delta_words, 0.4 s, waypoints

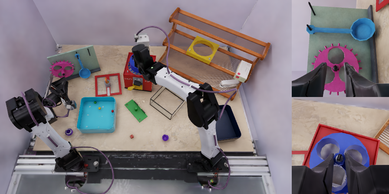R -16 762 655, -14 40 91, 99 0 15, 19. L -402 840 550, 60 4 80, 3 100 -8, 31. Camera 963, 2 88 48, 100 -2 0

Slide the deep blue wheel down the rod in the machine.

R down 23 tipaway 0 close 19 L right 0 tipaway 0 close 1
